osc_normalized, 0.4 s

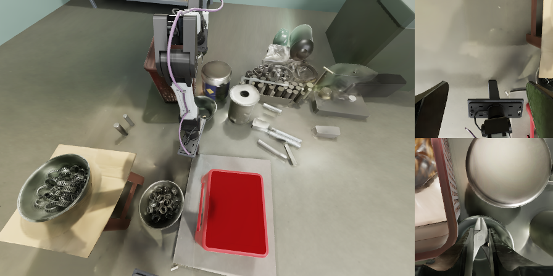R 52 -701 373, 3 -72 -69, -100 -7 3, 16. L 270 351 510, 46 -1 -89, 0 -100 1, 87. Camera -150 0 811, 11 -46 -88, -97 -24 0

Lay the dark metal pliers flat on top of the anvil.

[-0.735, 0.004, -0.062, -0.069, -0.011, -0.688, 1.00, 0.000, 0.000, 0.000, 0.000, 0.000, 0.000, -1.00]
